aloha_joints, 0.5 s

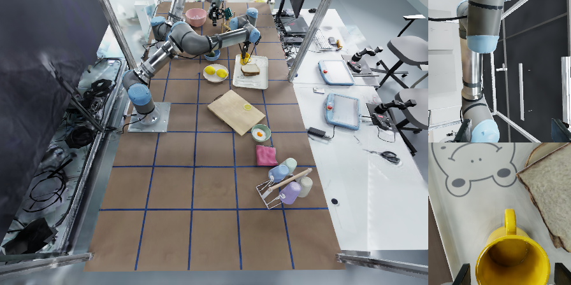R joints 122 -27 31 -95 -91 51, 672 196 70, -1 0 -100, -33 -94 1, 88. L joints -46 -123 -103 -172 45 119, 434 338 296, 9 -90 42, -4 42 91, 84. Camera 423 -1126 1010, 1 49 -87, 100 0 1
[-0.811, -2.140, -1.795, -2.994, 0.785, 2.080, 0.96, 2.122, -0.470, 0.545, -1.651, -1.595, 0.890, 1.00]

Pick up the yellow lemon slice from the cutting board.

[-0.811, -2.140, -1.795, -2.994, 0.785, 2.080, 0.96, 2.123, -0.482, 0.505, -1.606, -1.596, 0.891, 1.00]
